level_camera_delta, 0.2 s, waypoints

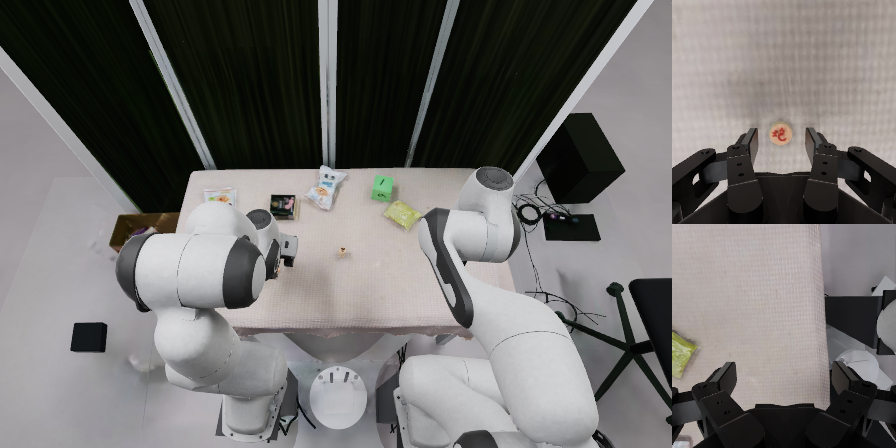R 307 900 399, 1 100 -3, -9 -3 -100, 85. L -189 1155 462, 0 100 0, -9 0 -100, 44. Camera 1191, 1 88 48, 100 -1 0

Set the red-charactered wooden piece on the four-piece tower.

L500510501500500500501
